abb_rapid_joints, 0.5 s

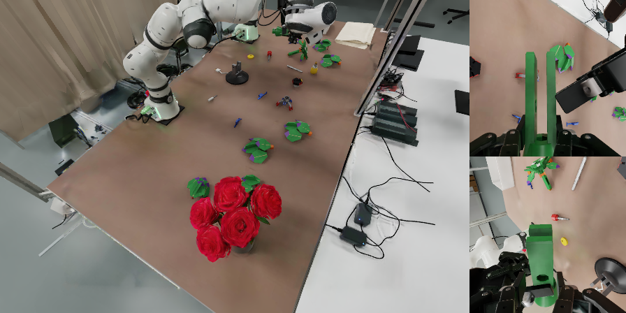R joints 6 46 35 -64 33 94 8, 501 -4 356, -58 63 -53, 8 -60 -80, 42. L joints -21 2 -29 -125 -20 165 -42, 465 13 337, 35 -55 -76, 9 -79 61, 35. Camera 859 -1159 866, -32 51 -80, 86 50 -3
T_ROB_R: MoveAbsJ [6.3,45.5,35.5,-63.8,33.4,93.6,7.8], vmax, fine, tool0;
T_ROB_R: g_MoveTo 42.1;
T_ROB_L: MoveAbsJ [-20.8,2.1,-29.0,-124.8,-20.1,165.5,-42.3], vmax, fine, tool0;
T_ROB_L: g_MoveTo 34.6;

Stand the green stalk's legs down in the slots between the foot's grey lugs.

T_ROB_R: MoveAbsJ [7.2,48.6,34.7,-56.7,32.1,88.9,9.5], vmax, fine, tool0;
T_ROB_R: g_MoveTo 42.3;
T_ROB_L: MoveAbsJ [-20.8,2.3,-29.0,-124.7,-20.1,165.6,-42.2], vmax, fine, tool0;
T_ROB_L: g_MoveTo 0.0;
